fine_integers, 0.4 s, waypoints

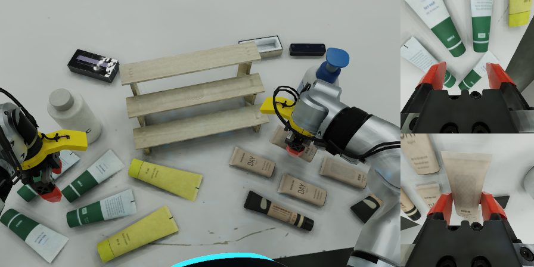R 298 -208 50, -8 -6 -100, 79 -61 -2, 35. L 263 261 91, -25 -4 -97, -95 -19 25, 56. Camera 83 20 639, 41 -5 -91, -12 -99 0
29791,-20764,4961,28006,13730,-1491,3526,26328,26082,9122,22694,-18707,-2465,5573

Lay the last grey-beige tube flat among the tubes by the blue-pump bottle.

29582,-22117,1802,27751,13172,-2586,2882,26305,26094,9102,22693,-18700,-2482,5542
